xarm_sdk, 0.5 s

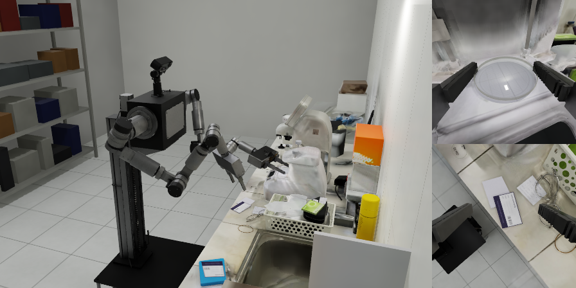R 552 -175 122, 27 32 -91, 76 -66 -1, 83. L 739 12 141, 92 -32 -24, -33 -94 0, 71. Base. Head 0 33. Camera 941 -1675 877, -29 89 -34, 95 31 0
right.set_servo_cartesian([552.4, -175.2, 121.5, -179.4, -24.8, 48.8])
right.set_gripper_position(770)
left.set_servo_cartesian([739.5, 12.5, 140.5, -180.0, -76.1, -19.4])
left.set_gripper_position(660)
base.move(0.0, 0.0, 0.0)
head.move(0.0, 33.0)

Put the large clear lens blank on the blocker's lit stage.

right.set_servo_cartesian([552.5, -175.2, 121.6, -179.4, -24.8, 48.7])
right.set_gripper_position(774)
left.set_gripper_position(799)
base.move(-0.1, 0.0, 0.0)
